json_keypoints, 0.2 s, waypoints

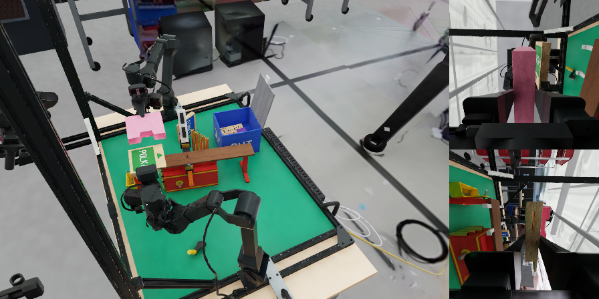R -214 -74 244, 14 99 2, -1 -2 100, 20. L -171 129 297, -13 -99 -4, -1 4 -100, 28. Camera -272 -810 1052, 29 64 -71, 91 -41 0
{"right": {"points": [-230.7, -192.5, 241.4, -213.3, -73.4, 223.8, -213.7, -74.1, 263.6]}, "left": {"points": [-155.2, 248.2, 302.1, -171.7, 130.4, 273.2, -171.0, 128.4, 321.6]}}

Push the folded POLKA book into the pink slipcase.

{"right": {"points": [-223.0, -217.6, 274.1, -206.9, -98.5, 267.1, -206.8, -99.0, 287.1]}, "left": {"points": [-155.4, 248.2, 302.0, -171.6, 129.8, 287.3, -171.3, 129.0, 307.3]}}
